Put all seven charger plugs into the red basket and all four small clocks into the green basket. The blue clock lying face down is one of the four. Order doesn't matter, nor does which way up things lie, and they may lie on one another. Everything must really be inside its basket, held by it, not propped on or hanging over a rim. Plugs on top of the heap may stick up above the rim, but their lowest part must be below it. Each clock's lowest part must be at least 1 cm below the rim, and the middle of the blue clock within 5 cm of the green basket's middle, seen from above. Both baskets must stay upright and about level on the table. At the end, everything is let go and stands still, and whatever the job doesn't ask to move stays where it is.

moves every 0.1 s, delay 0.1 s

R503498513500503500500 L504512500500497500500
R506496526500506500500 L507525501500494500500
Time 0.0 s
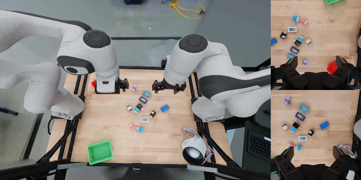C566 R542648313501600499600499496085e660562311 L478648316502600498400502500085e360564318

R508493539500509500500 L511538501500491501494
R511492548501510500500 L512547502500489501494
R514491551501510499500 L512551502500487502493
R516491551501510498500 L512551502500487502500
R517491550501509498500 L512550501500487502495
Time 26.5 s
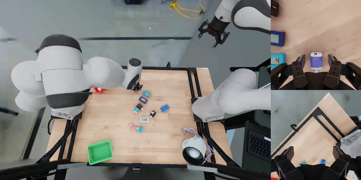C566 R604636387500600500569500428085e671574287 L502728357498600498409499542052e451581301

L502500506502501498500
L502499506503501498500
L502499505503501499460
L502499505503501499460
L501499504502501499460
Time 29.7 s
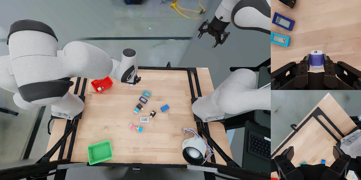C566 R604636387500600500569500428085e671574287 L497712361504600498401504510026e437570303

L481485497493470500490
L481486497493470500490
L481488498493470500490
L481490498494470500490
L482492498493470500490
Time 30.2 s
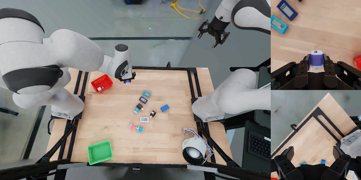C566 R604636387500600500569500428085e671574287 L488709363505600494404503474026e431565307

L483493498493470500490
L484494499493470500490
L485494499493470500490
L485494499493470500490e480491513
L486494499493469500490e481492511
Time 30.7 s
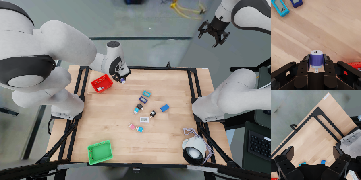C566 R604636387500600500569500428085e671574287 L479709365507599489418500442026e425562310

L486494499493469500490
L487495500493469500490
L487495500493469501490
L487495501492470501490
L487495501492470502490
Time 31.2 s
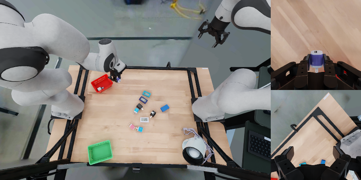C566 R604636387500600500569500428085e671574287 L470709366511598485444494417026e421561312

L486494503492470502490
L486494504493470503490
L486493505493470504490
L486493506493470504490
L486493506493471505490
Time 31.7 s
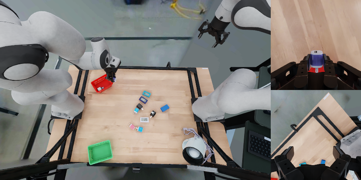C566 R604636387500600500569500428085e671574287 L461709367514597480480483403026e421561312

L486493507493471505490
L485492507493471505490
L485492508492470505490e511506484
L484493509492470505490
L483494510492470505490
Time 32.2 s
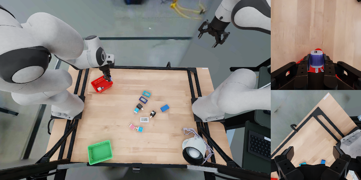C566 R604636387500600500569500428085e671574287 L454710368516596476512474404026e422561310

L484495510492470505490
L485498508491470505490
L486500507491470505490
L492508504492475504490
L499515500493480503490
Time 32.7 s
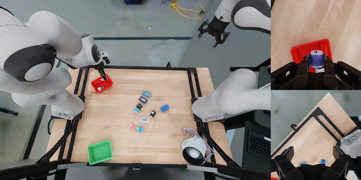C566 R604636387500600500569500428085e671574287 L445711370518595474545469416026e424562313

L508520497495487501490e498500540
L514521497497491499490e506503533
L517514500498494498490
L517510504500497498490
L515509507
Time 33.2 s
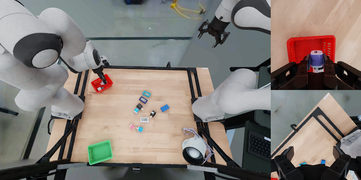C566 R604636387500600500569500428085e671574287 L445719366519594471554465423026e427563321

L513509508
L509507509
L507506509
L508506509
L509507508
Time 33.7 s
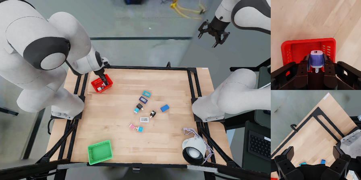C566 R604636387500600500569500428085e671574287 L446723365519594472554466423026e431565322

L509505508
L509505507
L510505507
L510504507
L510502508
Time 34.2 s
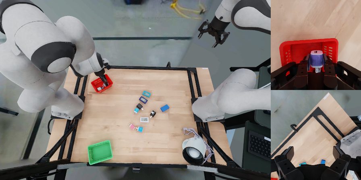C566 R604636387500600500569500428085e671574287 L447725365519594473554467423026e435567321

L510501508
L510500508
L510499508
L510499507
L508499507
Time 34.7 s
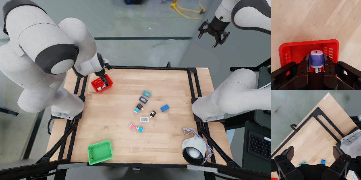C566 R604636387500600500569500428085e671574287 L448725365519594472554466423026e437568321

L505500505
L502500503
hold
hold
hold
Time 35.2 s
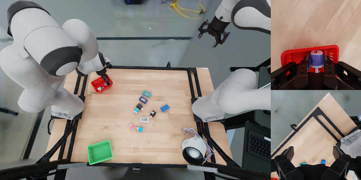C566 R604636387500600500569500428085e671574287 L449725367519594472554466423026e439569321

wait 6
L500499498
L500500498
L501500498
L501500498
L500500498
L500500498500500500514
L500500498500500500507
L501500499500500500507
hold
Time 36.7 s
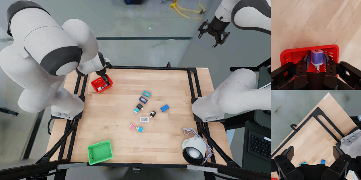C566 R604636387500600500569500428085e671574287 L449725367520594472554466423033e438569320

hold
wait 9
L496484505
L492467511
L498453506501498501511
L507446496501495501511
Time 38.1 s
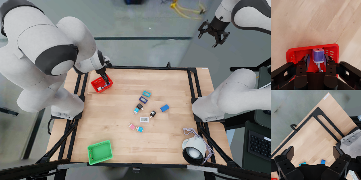C566 R604636387500600500569500428085e671574287 L447719371517595475554470422037e433566318

L520460476500493501514e469490437
L528473464501493504507e490503422
L534481459503494507507e502511416
L537487463505494508500
L532492469506494509500
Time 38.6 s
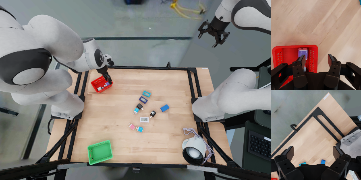C566 R604636387500600500569500428085e671574287 L458711359518595475561469427052e422562305

L528495473506493508500
L527498474505493506500
L530498474505493506500
L533498474505493505500e499518456
L535498474506493505500e499519458
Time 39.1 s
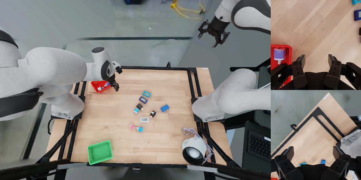C566 R604636387500600500569500428085e671574287 L469710346512597481568478430052e421567288

L536499474506493505500
L536499474506493505500
L536499474506492505500
L537499474507492504500
L537499474507492504500
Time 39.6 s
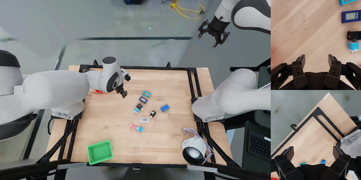C566 R604636387500600500569500428085e671574287 L482711334509599486575484435052e420571277

L536500474507493505500
L536500475507493505500
L536501475507493506500
L534502476507494506500
L530503479507494506500
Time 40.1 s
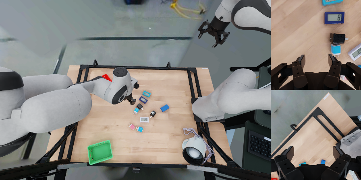C566 R604636387500600500569500428085e671574287 L495711321507599492580490441052e419577268

L523503486506495506500
L519505491506496506500
L515506495505497506500
L513507497504497505500e512517489
L512507500504497505500
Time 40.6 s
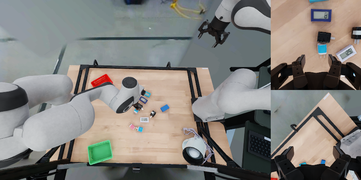C566 R604636387500600500569500428085e671574287 L502712313505600496583494445052e420583262

L510506502503498505500
L509506504503498505500
L507507504503498504500
L507508504503498504500
L506509504503498504500
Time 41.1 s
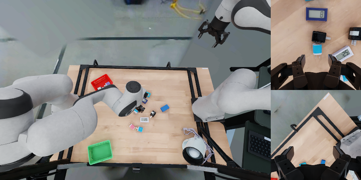C566 R604636387500600500569500428085e671574287 L505714310504600498585496447052e421585260

L506508505503498504500
L505506506502499504500
L503504508502499504500
L502503508502499504500
L502502508502499503500
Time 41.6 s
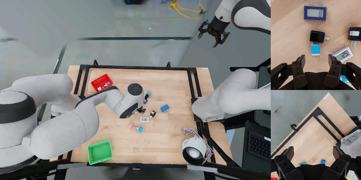C566 R604636387500600500569500428085e671574287 L506716310503600499585497448052e423587259

L502502508501500503500
L501502507501500503500
L501502505
L501501503
hold
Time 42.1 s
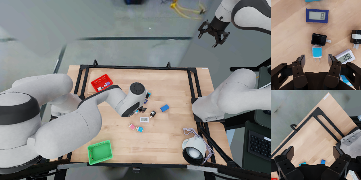C566 R604636387500600500569500428085e671574287 L507716312500600500585500448052e424588259

hold
L499499498
L499499498
L499499499
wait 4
L499507498
L499516498500499500500
L499516499
L501519501
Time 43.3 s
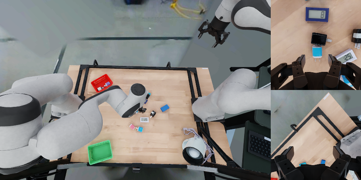C566 R604636387500600500569500428085e671574287 L505719310498600500585502448052e425590258

L505519504501498498500
L507516504501498497500
L508515505501498497500
L508514505501499496500
L508514505501499496500
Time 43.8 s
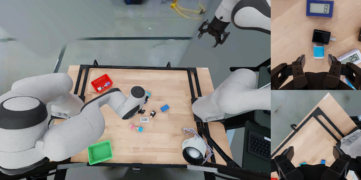C566 R604636387500600500569500428085e671574287 L504724310497600500586503449052e427592258

L508511505501500496500
L508511505501500497500
L508511505500501497500
L508509506500501497500e510505502
L508508506500501497500
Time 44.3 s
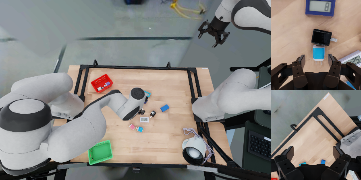C566 R604636387500600500569500428085e671574287 L504727310497600500587503450052e429594257

L508507506500501496500
L508506505500501496500
L507505505500502496500
L507504505500502497500
L507504505501502497500
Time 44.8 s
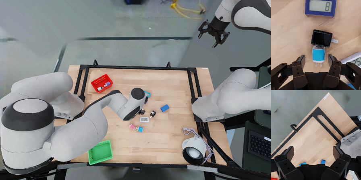C566 R604636387500600500569500428085e671574287 L505728310497600500587503451052e430594257

L507503505501501497460
L507503505501501497460
L506503505500501497460
L504503504500501498460
L502502502500501499469
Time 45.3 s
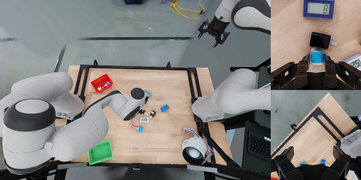C566 R604636387500600500569500428085e671574287 L506728311499600500586500450027e430595257

L500501501500500500473
L499501500500500500473
L499501499500500500473
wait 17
L499483499
L499465499
L490447505499502501490
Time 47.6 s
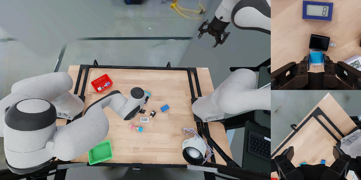C566 R604636387500600500569500428085e671574287 L507727312501600501586500449026e429593258

L479432509498504502490
L464441512495504503490
L452457514494503504490e464445535
L444477516493504505490e472452536
L441489518493505506490
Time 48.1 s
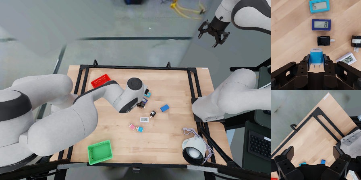C566 R604636387500600500569500428085e671574287 L502709320501600502583500444026e420584261

L443494520493506505490
L445496522494507504490
L447497522494507504490
L448498521494507503490
L448499520494507503490
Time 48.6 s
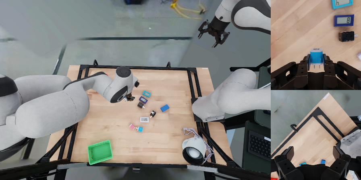C566 R604636387500600500569500428085e671574287 L486707331498600499579501439026e416577267

L449500520494507503490
L448500519494508504490
L449501519494508504490
L449501519494508503490
L449502519494507503490
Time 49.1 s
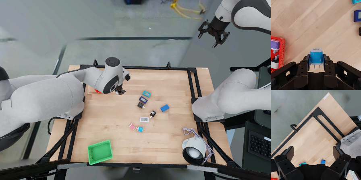C566 R604636387500600500569500428085e671574287 L471707342496600496574500432026e415573272

L449503518494507503490
L450503518494507503490e498489517
L450504519494507503490e502490517
L450504520494507504490
L450503522494507504490
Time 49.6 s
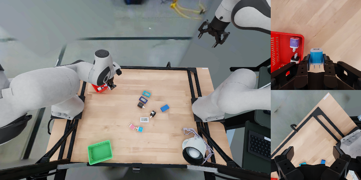C566 R604636387500600500569500428085e671574287 L455707353494600494567499426026e416570276

L450502522494507504490
L453503520494506503490
L454505518493506503490
L458509514493506502490
L462514510493505502490e513486541
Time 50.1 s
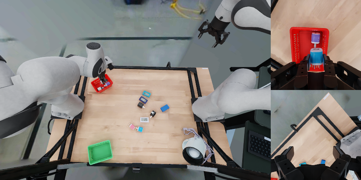C566 R604636387500600500569500428085e671574287 L440707364491599493562500421026e421569282

L473513502493504501490e510489533
L479518497494503501490
L484521494495502501490
L488519491495502501490
L491520488494501500490
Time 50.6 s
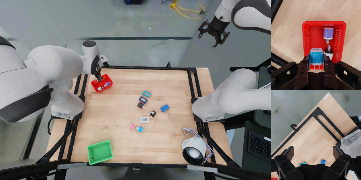C566 R604636387500600500569500428085e671574287 L434711367489599492560500420026e425567289

Re500500500 L494515488494500500490e494486537
L495516487495500500490
Re500500500 L496512488495500500490e490487534
L496513487495501500490
L496510488495500500490
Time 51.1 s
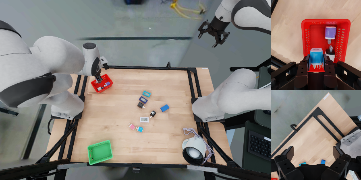C566 R604636387500600500569500428085e671574287 L434714367490599491559499419026e426565297

Re500500500 L495509487495500500490e490490526
L495510487495499500490
Re500500500 L495509488496500501490e489491527
L494511488496500501490
L495511487496499501490
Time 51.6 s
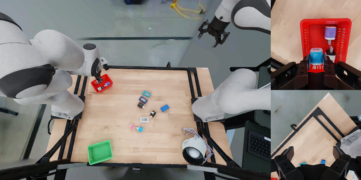C566 R604636387500600500569500428085e671574287 L433716367490599491558499419026e425563304

Re500500500 L496510486495498500490e488491531
L496510486495498500490
L496510487496498500490
L497509487496498501490
L497507486496498501490
